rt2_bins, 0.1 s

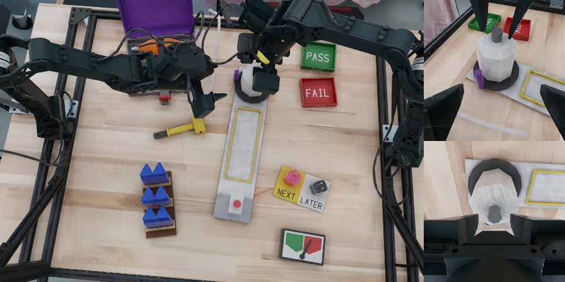R 174 -64 119, 1 21 -98, -100 5 0, 42. L 132 39 117, 29 -77 -57, -94 -35 0, 79. Camera -258 27 964, 26 2 -97, 8 -100 0

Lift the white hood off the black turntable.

0 128 128 127 127 127 130 121 128 128 128 128 128 128 0
